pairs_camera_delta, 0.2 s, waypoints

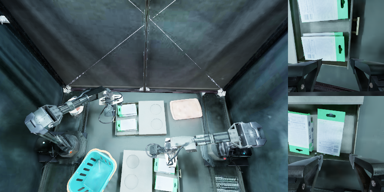R 148 356 957, 1 59 80, 2 -80 59, 49. L -177 64 1097, 21 45 87, -98 14 16, 49. Camera 1138, 1 -45 -90

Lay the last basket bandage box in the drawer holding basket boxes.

R: position x=-4 y=-3 z=-3 rotation rx=+0.2 ry=-0.7 rz=+0.6 grip=+1 | L: position x=+1 y=-4 z=-3 rotation rx=+0.5 ry=+0.3 rz=+0.0 grip=+1
